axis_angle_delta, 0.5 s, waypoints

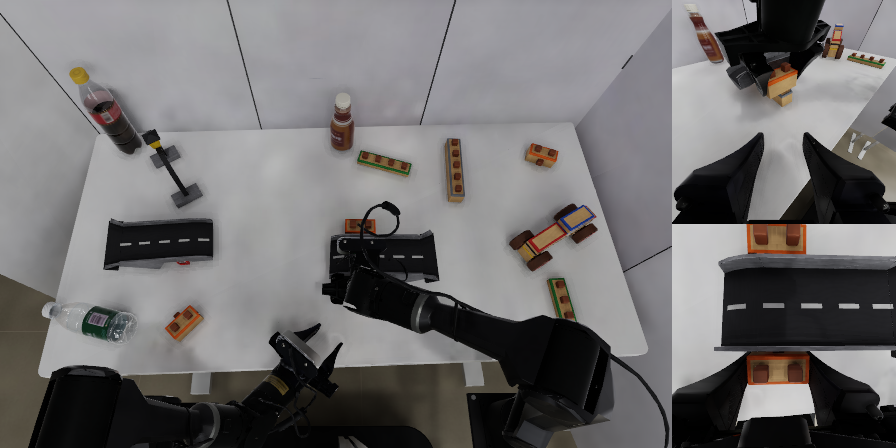R 237 -41 64, 31 -2 -95, -5 -100 1, 63. L 143 28 53, 66 -58 -47, -66 -75 -1, 47. Camera 2 13 852, 43 -1 -90, -2 -100 0

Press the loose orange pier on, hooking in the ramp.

right position: 0.6 0.1 0.0; rotation: 0.86 0.35 -0.37 0.5; gripper: 5.1
left position: 0.0 0.0 0.0; rotation: -0.34 -0.37 -0.87 0.1; gripper: 4.8
